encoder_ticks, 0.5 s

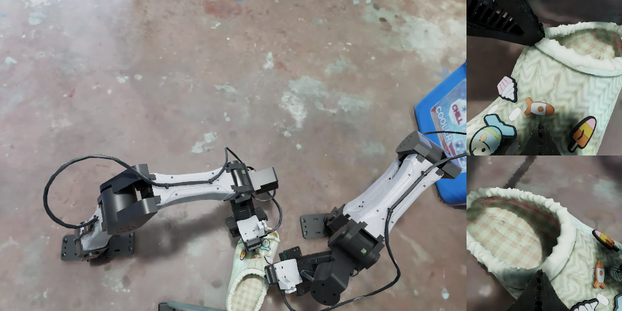R joints 134 49 26 -24 26 23, -120 -118 106, -10 74 -66, 99 16 3, 0. L joints -77 125 93 -55 56 87, -46 -87 85, -81 -20 -55, -24 97 0, 0. Camera -81 5 883, 35 -7 -93, -9 -100 4
3574,2610,2348,1773,2343,2314,0,1168,3469,3105,1417,2690,3034,0

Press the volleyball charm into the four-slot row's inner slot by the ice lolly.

3576,2616,2349,1766,2344,2318,0,1166,3476,3096,1432,2671,3032,0
